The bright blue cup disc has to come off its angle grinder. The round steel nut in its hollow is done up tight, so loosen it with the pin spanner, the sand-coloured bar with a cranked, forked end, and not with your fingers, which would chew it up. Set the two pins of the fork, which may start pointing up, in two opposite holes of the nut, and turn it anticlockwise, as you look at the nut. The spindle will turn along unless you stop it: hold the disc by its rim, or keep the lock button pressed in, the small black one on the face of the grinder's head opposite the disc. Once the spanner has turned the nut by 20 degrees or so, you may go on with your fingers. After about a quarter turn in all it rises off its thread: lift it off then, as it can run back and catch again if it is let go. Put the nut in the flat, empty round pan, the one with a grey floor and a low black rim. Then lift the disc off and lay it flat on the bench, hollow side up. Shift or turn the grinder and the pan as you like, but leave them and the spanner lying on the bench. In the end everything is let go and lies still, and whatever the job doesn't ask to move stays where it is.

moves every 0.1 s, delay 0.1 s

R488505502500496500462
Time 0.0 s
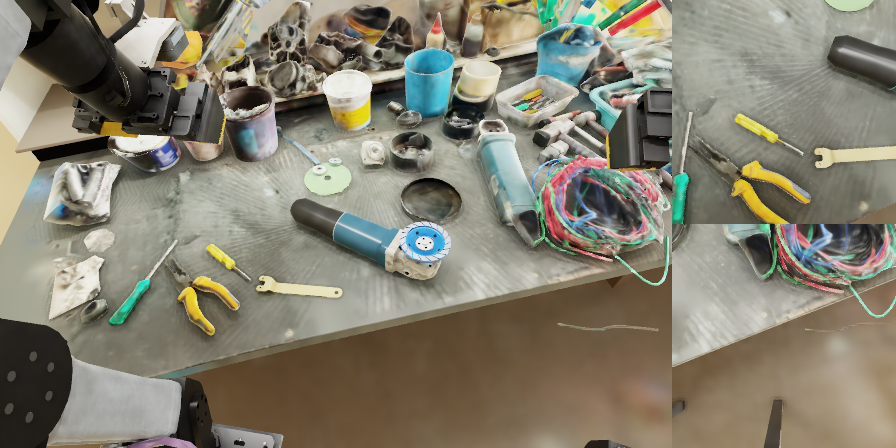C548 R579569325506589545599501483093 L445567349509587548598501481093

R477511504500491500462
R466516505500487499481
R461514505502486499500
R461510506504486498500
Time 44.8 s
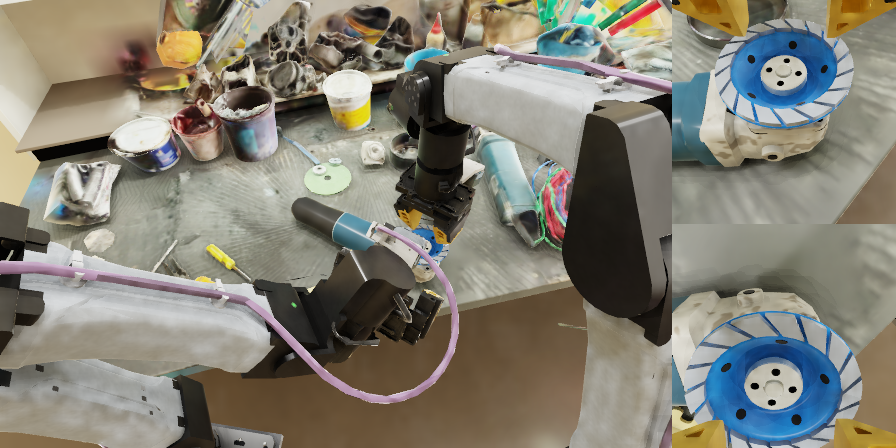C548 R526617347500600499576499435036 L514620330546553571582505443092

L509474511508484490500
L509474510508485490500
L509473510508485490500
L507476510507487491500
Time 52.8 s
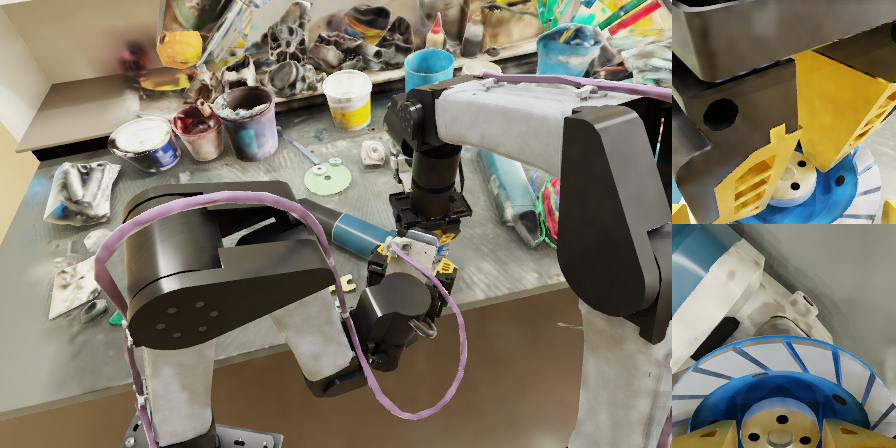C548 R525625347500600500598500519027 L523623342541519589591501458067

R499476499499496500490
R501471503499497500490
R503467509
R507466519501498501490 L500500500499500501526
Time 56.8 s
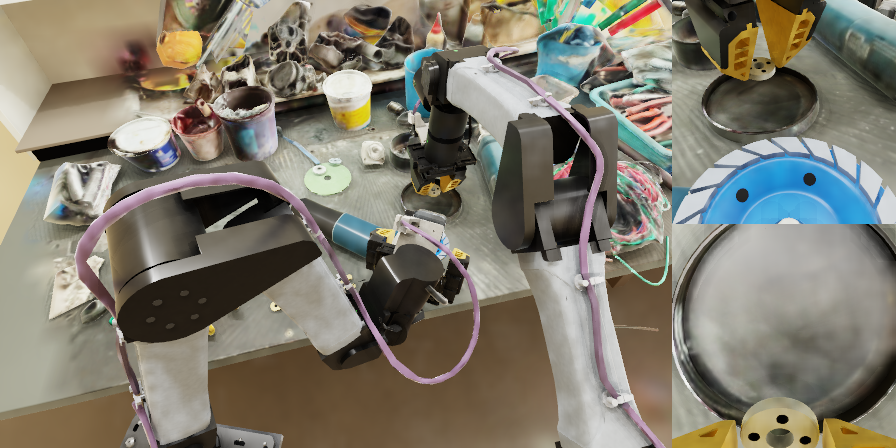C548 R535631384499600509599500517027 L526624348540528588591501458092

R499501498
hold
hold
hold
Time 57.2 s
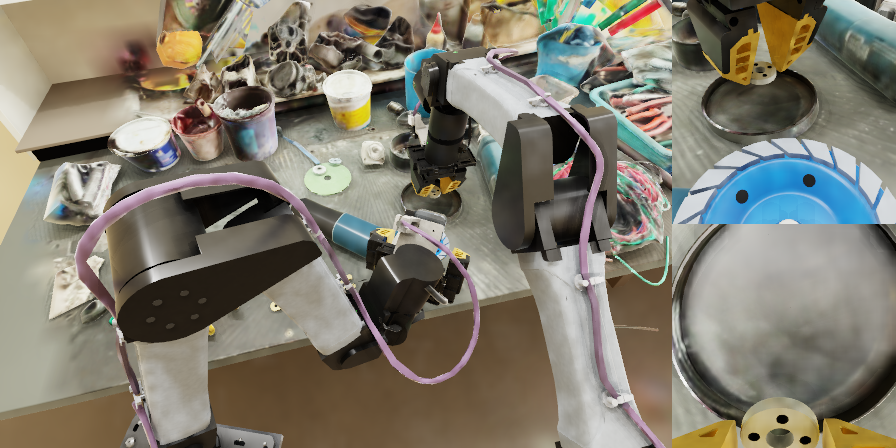C548 R535632383499600508599500517027 L526623348540527588591501458092

hold
hold
R501507505502500500490 L500500500500500500460
R503515509504500501490 L500500500500500500460
R503522510504500501490 L499500500500500500460
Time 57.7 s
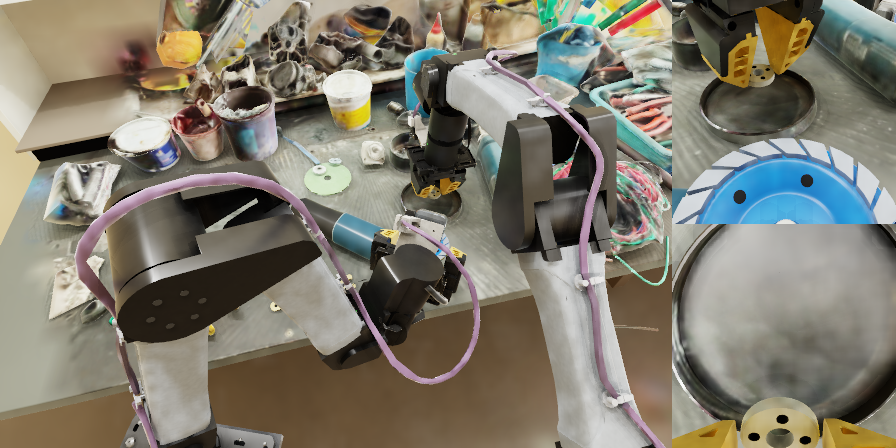C548 R535633383499600508599500517027 L526623348540527587591501458080

R503524511504500501490 L499500500500499500460
R502516512505500501490 L499500500500499500460
R502514510504500501490
R502509507 L500496500
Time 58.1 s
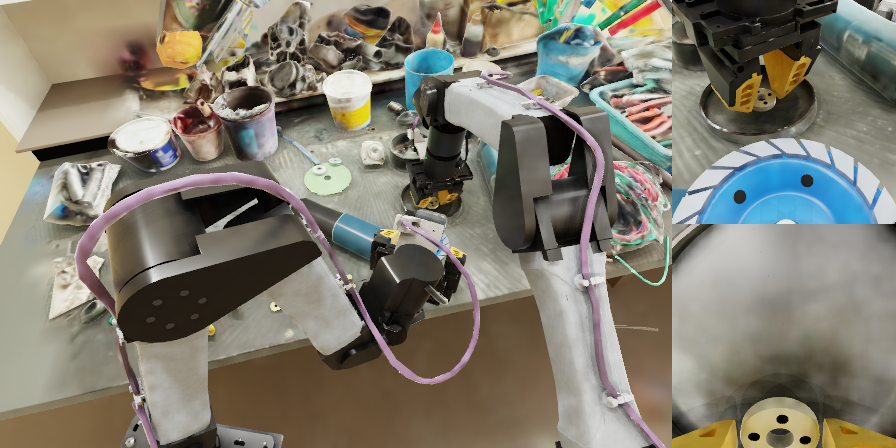C548 R536641385499600510599500517027 L526623348540527587591501458080

R502505505 L500492500
R502503504 L499488500
R503504502 L499483500
R503504501 L499473500
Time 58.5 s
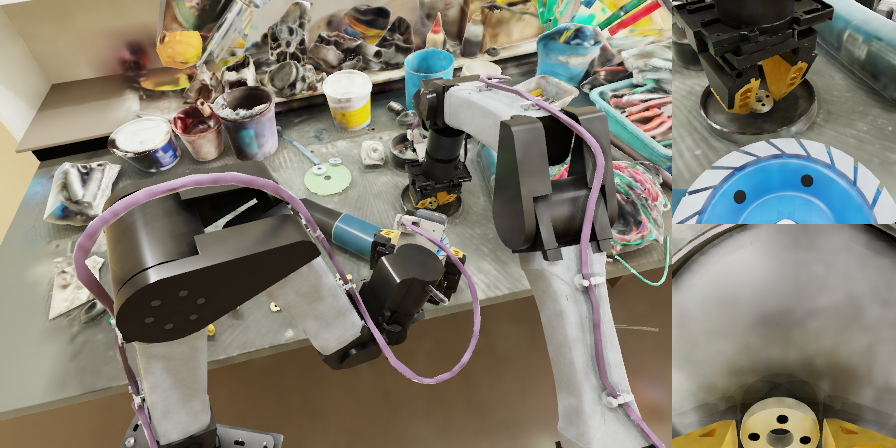C548 R535642386498599512599500517027 L526623348540528587591501458080

R503503501 L500464500
R502502501500500500519 L501468501
R501502501500500500519 L501478501
R500502501500500500517 L501488501
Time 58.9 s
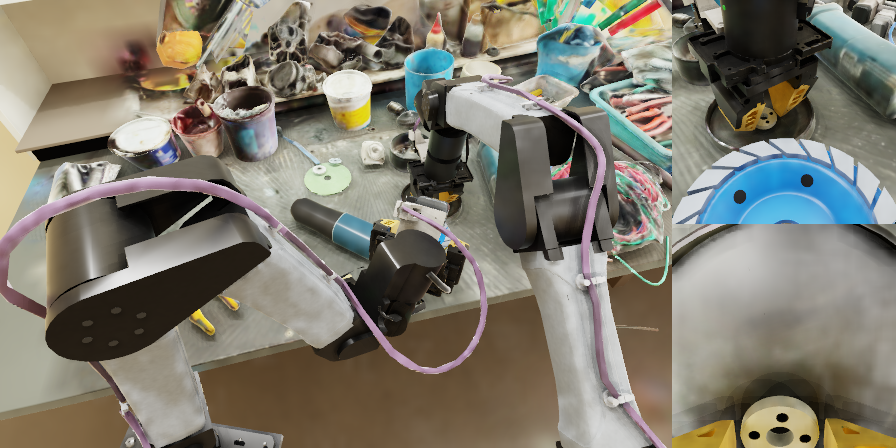C548 R536642386498599512599500517036 L526617348540528587591501457080

R499502500 L500491501
R500502500 L501488502
R500502500 L502486502502499497490
R499502500 L502486502502499497490
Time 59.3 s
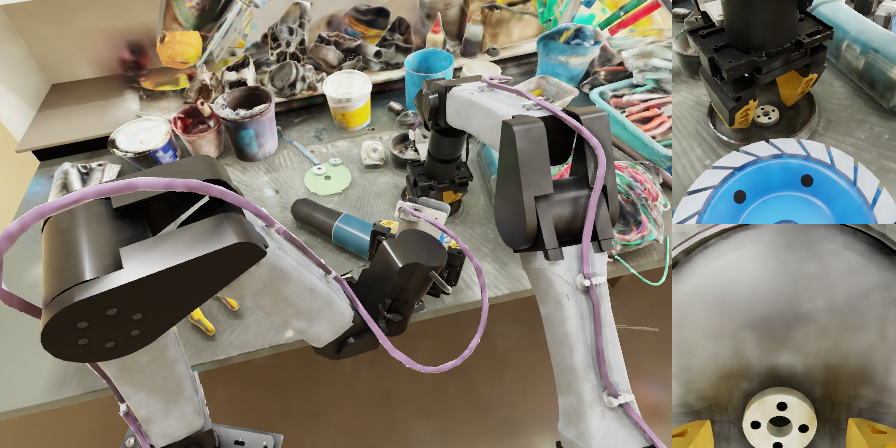C548 R536642386498599512599500517045 L525618348540530587590503457080

R500502500 L502486502502499497490
R500494500 L501490501
R500485500 L500496501
R499484500
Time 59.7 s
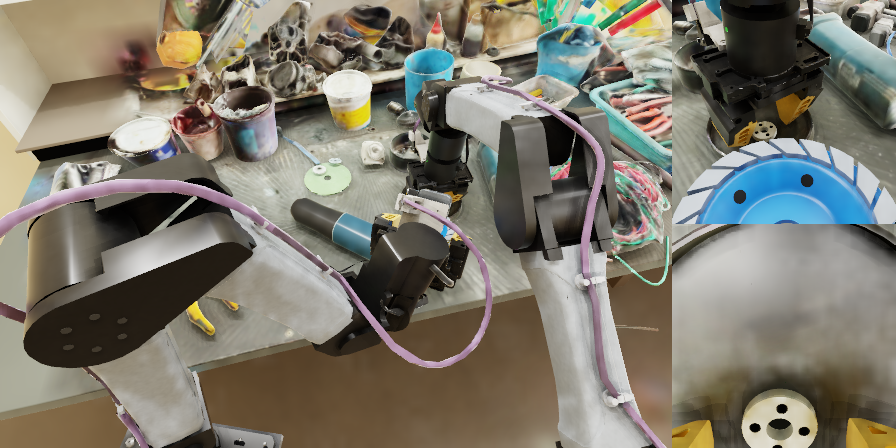C548 R536642386498599512599500517045 L526614348540527587591501458080

R500480500 L499502500
R500481495
R501480494
R501482493
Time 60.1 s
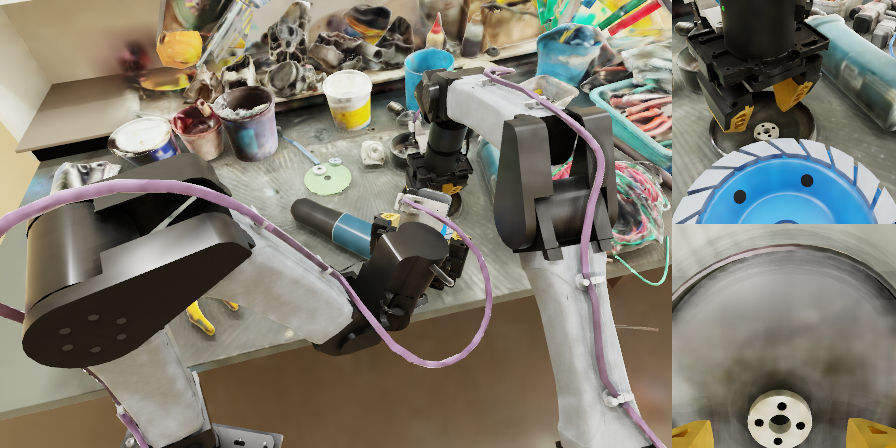C548 R536638388498599515599499517045 L526614348540527588591501458080

R501484493497500500500
R501485492497500500500
R501485493497500500500
R501485492497500500500
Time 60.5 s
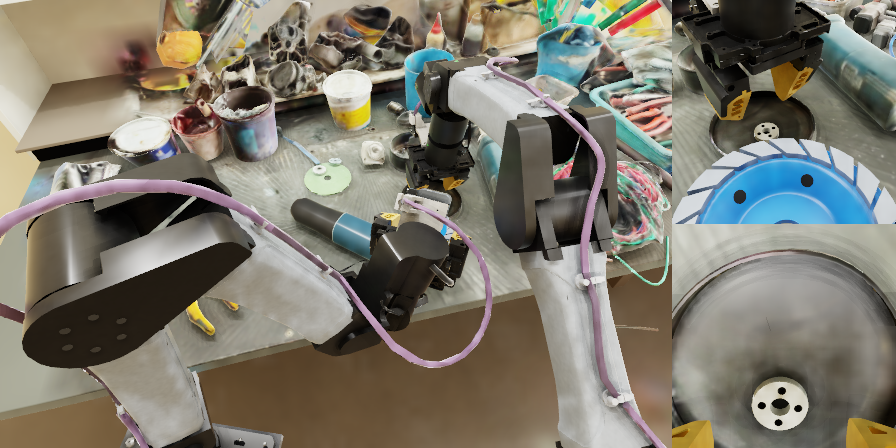C548 R536635388498599515599499517045 L526614348540527588591501458080

R501488493497500500500
R501492492497500500500
R501494492497500499500
R501495493497500500500
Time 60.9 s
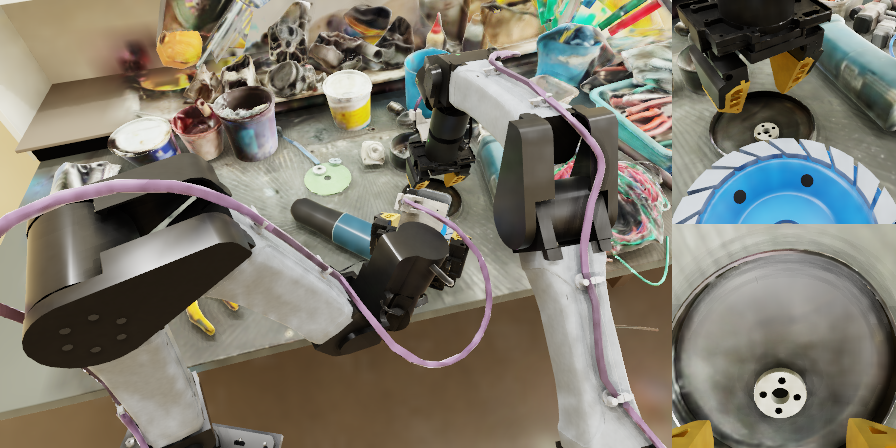C548 R536632388498599515599500517045 L526614348540527588591501458080

R501495493497500500500
R501495494
R500495495
R500497497
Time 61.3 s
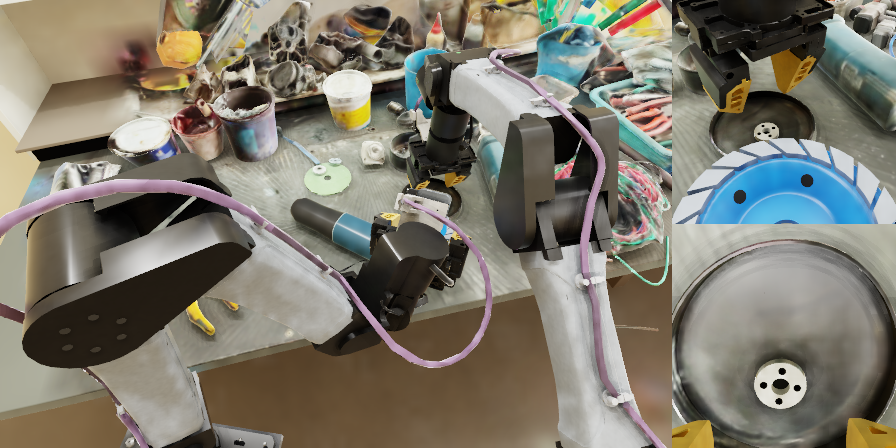C548 R536632387498599514599500517045 L526614348540527588591501458080

R500500498
R500501499
hold
hold
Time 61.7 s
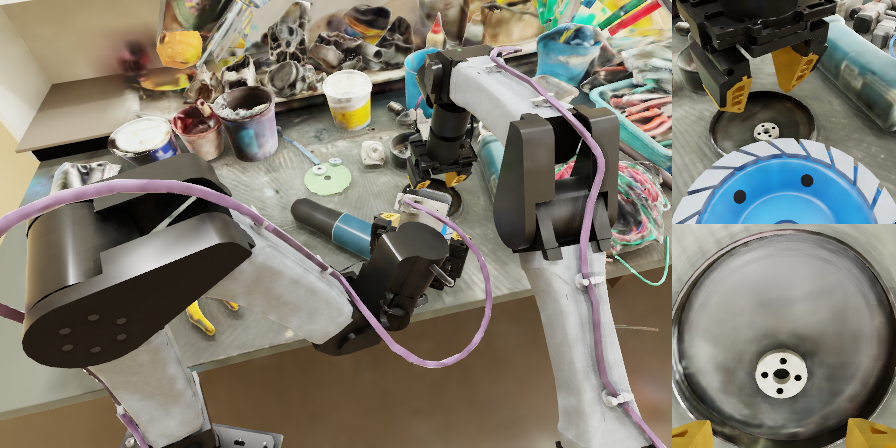C548 R536631387498599512599500517045 L526614348540527588591501458080

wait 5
R503495494 L493492503
R506490488 L485483507
R510483479 L478472511498500501490
R512466478504500500500 L473463513
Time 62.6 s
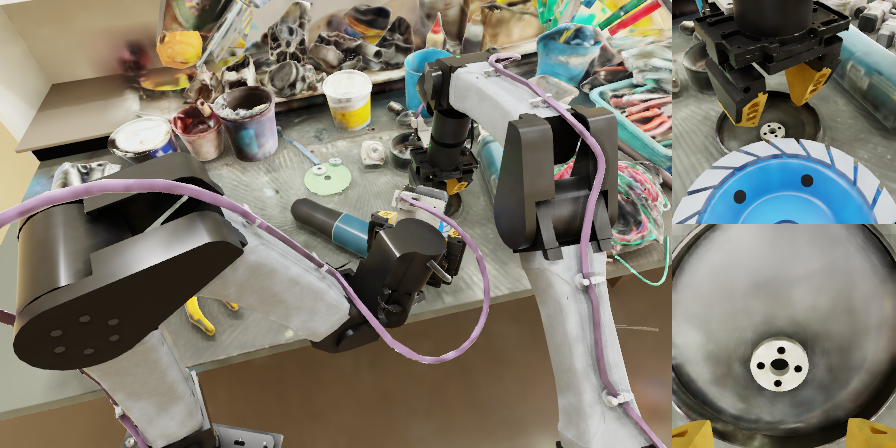C548 R537635382499600506599500517045 L524612350538528588592501460080

R512450481509500501500 L473463511498503502490
R507452493512499501500 L484478505498504503490
R509453485510499501500 L481477508497505504490
R513456474508499501500 L475469512496506504490
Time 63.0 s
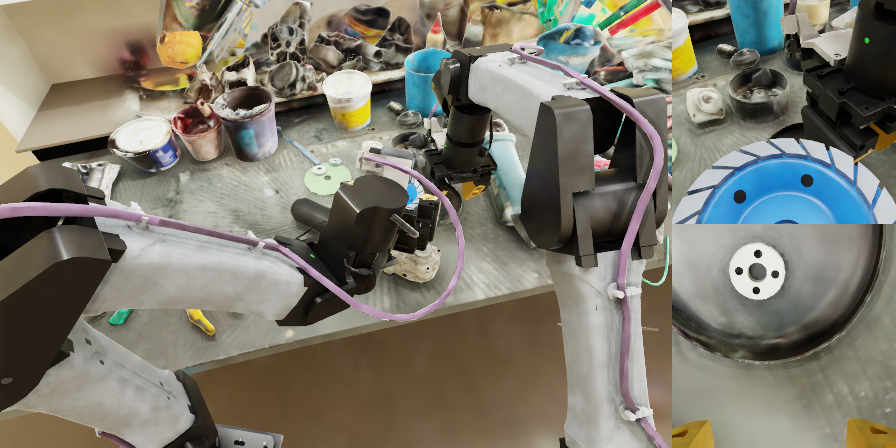C548 R541627375499600506599500516045 L514601354536527589593499463080

R516458466506499501500 L466465518497505503490
R516454468507500501500 L466464518499505501490
R514455473508499501500 L471477515498507502490
R513461470506499500500 L473491513496509504490
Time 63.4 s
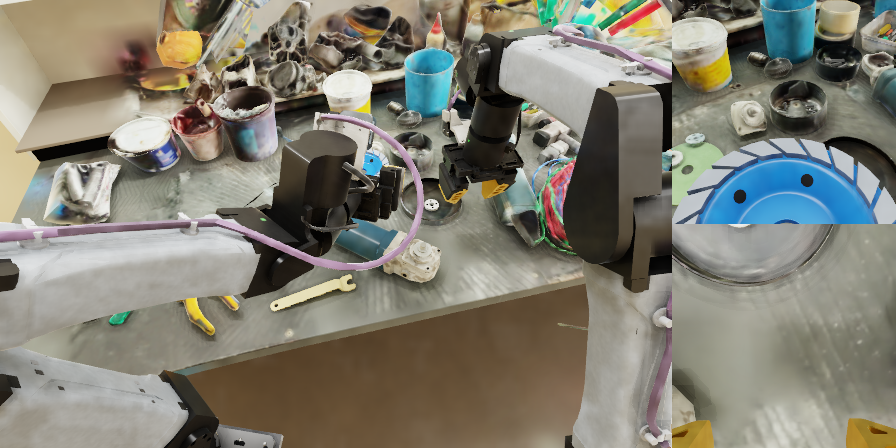C548 R546617366499600508599500516045 L501592362533530590594499466080

R512465466504499500500 L472493514497509503490
R513466463 L472489514499509501490
R509473471 L487485507501509499490
R505481479 L488483507502510499490
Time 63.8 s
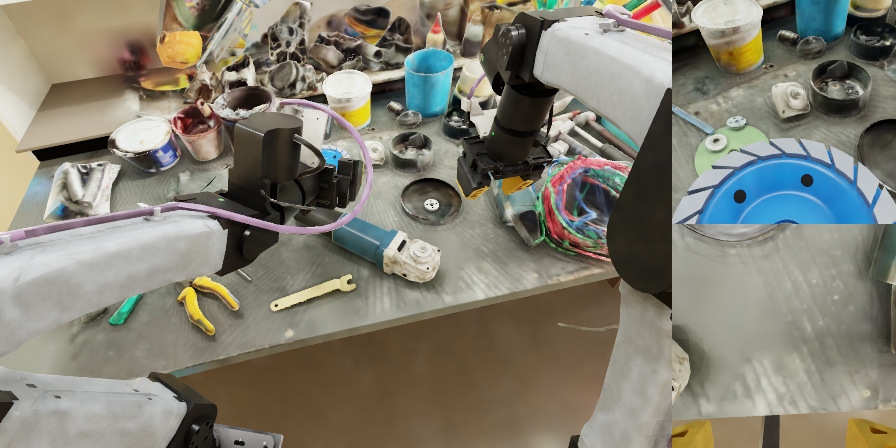C548 R550609358498599512599500516045 L487595368531537588594501467080

R501489486 L484482511502509499490
R500493488 L475480516502508499490
R500493489 L483479512503507499490
R500492490 L486482511503509499490
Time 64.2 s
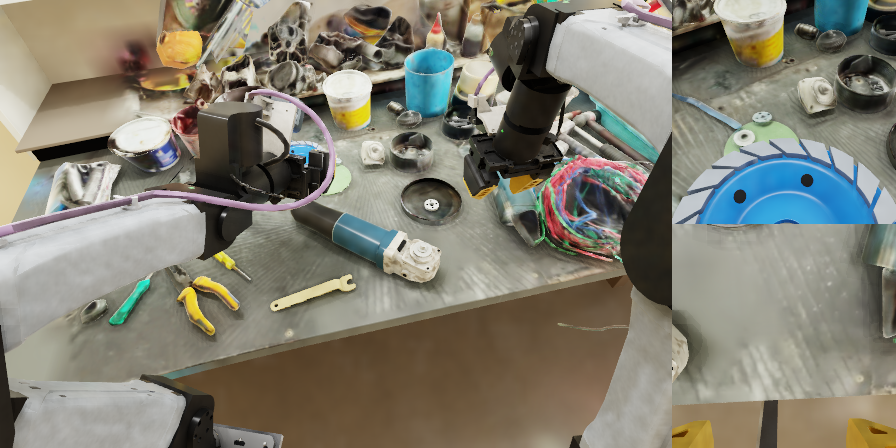C548 R551607356498599512599500516045 L477595373531539587594500467080

R500492492 L484486512502510500490
R499492496 L476488517501509500490
R499496498 L484489514501507500490
R499500499 L487490512501509500490
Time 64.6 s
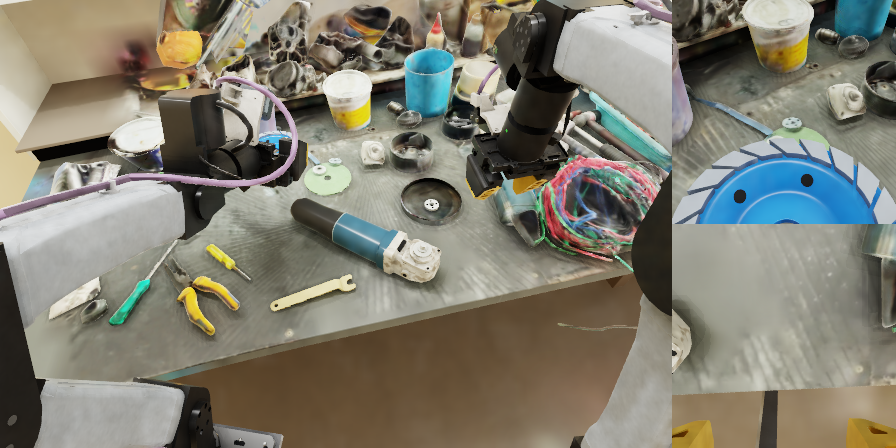C548 R551604354498599513599500516045 L467593378531539587594499467080

R500502499 L484491513501509500490
L476490518501509500490
L482490514501507500490
L486497512501509500490
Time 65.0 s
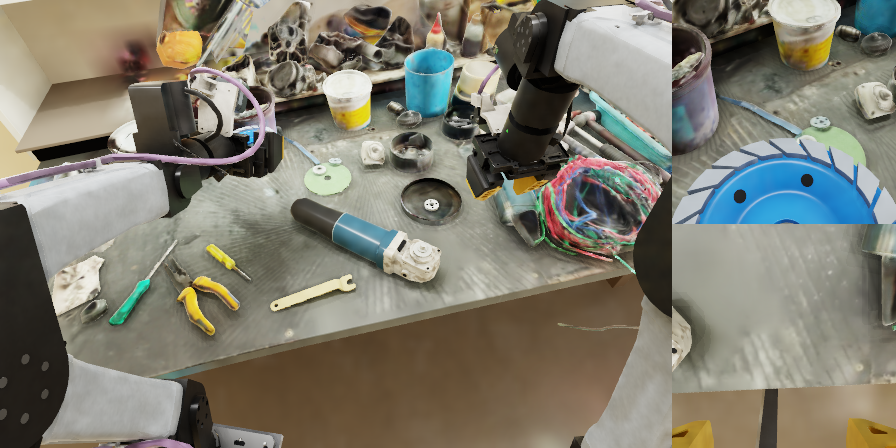C548 R551605354498599513599500516045 L457593383531541586594499467080

L486504512501510500490
L481511515500509500490
L479517515502507500490
L487519513504508500490
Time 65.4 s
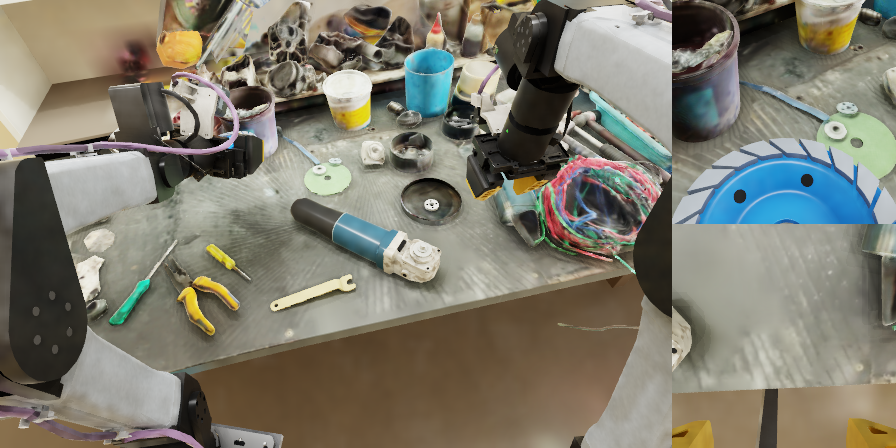C548 R551605354498599513599500516045 L448600386532546583594497466080

L492519514506509500490
L498509510507509500490
L496514508507508500490
L494519507507507500490
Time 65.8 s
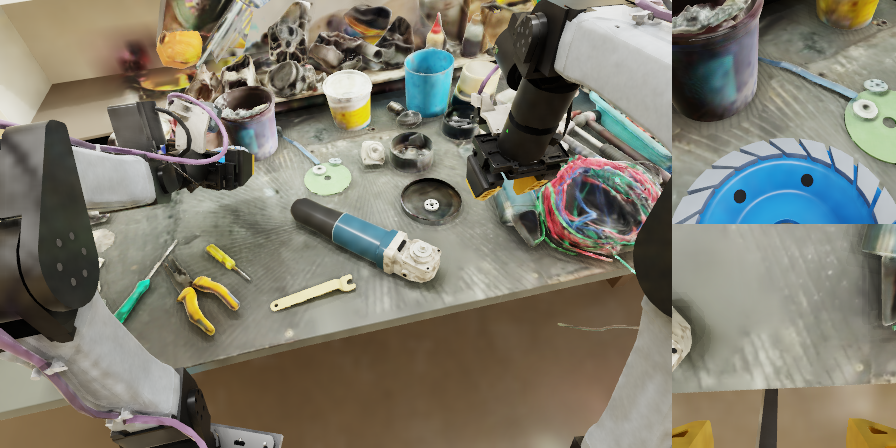C548 R551605354498599513599500516045 L443609390533547582594496465080

L491529508506507500490
L495523505504506500490
L495521506505507500490
L495519508506507500490
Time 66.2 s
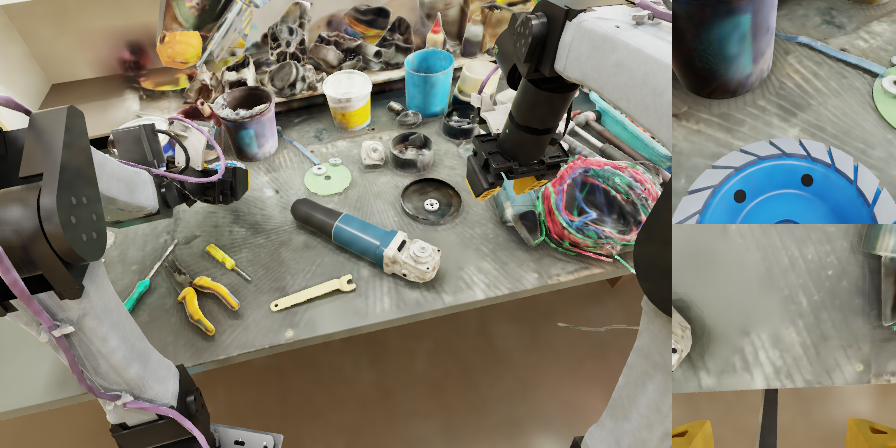C548 R551605354498599513599500516045 L439619392533548582594496465080

L491527509506507500490
L494519506505506500490
L495517507506507500490
L496516510508507500490
